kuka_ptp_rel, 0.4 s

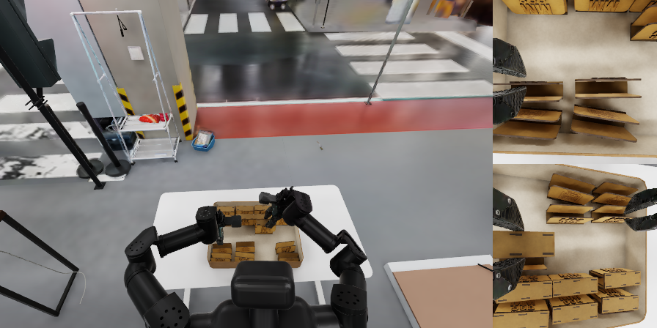R joints -53 -29 48 -98 20 54 89, 504 -79 178, 2 41 -91, 100 -4 0, 34. L joints -75 42 -87 -110 5 64 -66, 448 155 107, 1 -9 -100, -100 2 -1, 14. Camera -98 42 1249, 69 -3 -72, -5 -100 -1

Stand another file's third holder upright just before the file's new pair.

R: PTP_REL {A1 -2.41, A2 1.35, A3 2.86, A4 8.30, A5 -4.18, A6 -5.18, A7 -5.13}
R: GRIP(20.8)
L: PTP_REL {A1 2.16, A2 -0.68, A3 -0.28, A4 2.10, A5 -0.32, A6 -1.57, A7 2.00}
L: GRIP(11.9)
